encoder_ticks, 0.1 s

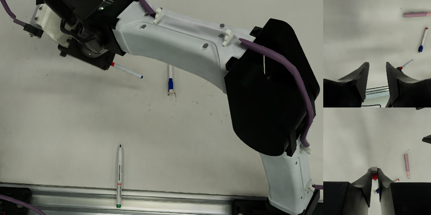R joints 56 117 98 -39 5 -24, 301 86 121, 39 39 -83, 91 -28 30, 12. L joints -19 114 109 -69 4 -21, 386 149 163, 26 -15 -95, -2 -99 15, 38. Camera -99 -65 704, 44 2 -90, 5 -100 1
2689,3378,3165,1602,2103,1777,12,1831,3346,3291,1260,2094,1814,38

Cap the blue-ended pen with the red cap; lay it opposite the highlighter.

2735,3613,3450,1271,2184,1726,0,1836,3348,3301,1214,2063,1786,38
